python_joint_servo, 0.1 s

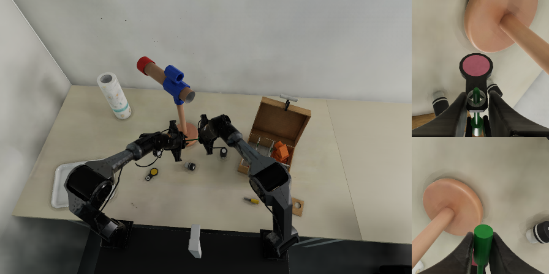R joints 37 116 -93 10 50 104, 384 1 132, 24 31 -92, -92 -22 -31, 15. L joints -28 98 -58 -29 20 -100, 364 72 137, 46 -41 -79, 89 21 41, 20. Camera -97 -41 1021, 48 2 -88, 6 -100 1
right.servo_j([0.644, 2.023, -1.621, 0.175, 0.871, 1.823])
right.gripper.move(0.015)
left.servo_j([-0.486, 1.713, -1.015, -0.505, 0.345, -1.741])
left.gripper.move(0.020)

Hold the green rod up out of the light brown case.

right.servo_j([0.643, 2.023, -1.621, 0.174, 0.871, 1.825])
right.gripper.move(0.000)
left.servo_j([-0.553, 1.772, -1.099, -0.375, 0.347, -1.919])
left.gripper.move(0.000)
